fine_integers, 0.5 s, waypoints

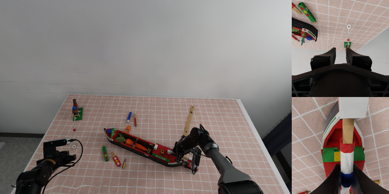R 320 -170 110, 9 35 -93, -93 36 5, 11. L 253 342 216, 68 12 -72, -18 98 -1, 23. Camera -43 -37 890, 70 2 -71, 3 -100 0
32048,-17036,11034,-16021,23494,3532,1135,25317,34227,21588,-2225,23728,800,2252

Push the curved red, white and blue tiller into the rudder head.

31821,-17182,11219,-15985,23450,3614,0,25317,34227,21588,-2221,23729,803,2362
